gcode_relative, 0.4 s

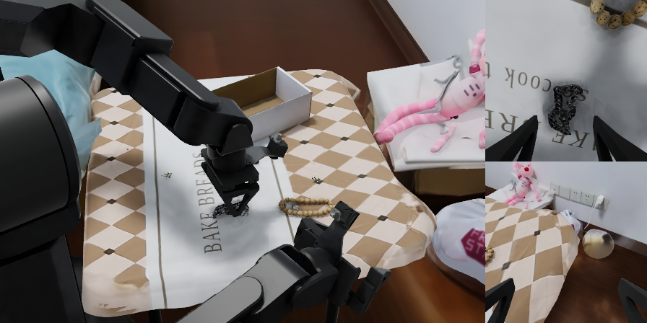R 436 -280 70, 92 0 -39, 0 -100 1, 99. L 388 -29 27, 0 0 -100, -25 -97 0, 54. Camera -76 -633 764, 48 59 -65, 77 -63 0

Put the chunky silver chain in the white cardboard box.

T1 G91 G1 X0.0 Y0.0 Z0.0 A0.0 B0.0 C0.0 S99.1
T2 G91 G1 X0.8 Y1.1 Z-9.5 A0.5 B0.8 C0.1 S55.9
